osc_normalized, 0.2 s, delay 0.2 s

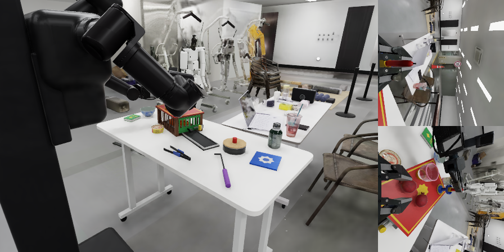R 522 85 209, 63 55 -55, 66 -75 1, 38. L 685 239 234, 92 -40 0, -40 -92 0, 14. Camera -326 -869 542, 66 66 -36, 70 -71 0

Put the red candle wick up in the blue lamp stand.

[0.000, 0.000, 0.000, 0.000, 0.000, 0.000, 0.27, 0.000, 0.000, -0.006, 0.000, 0.000, 0.000, 1.00]
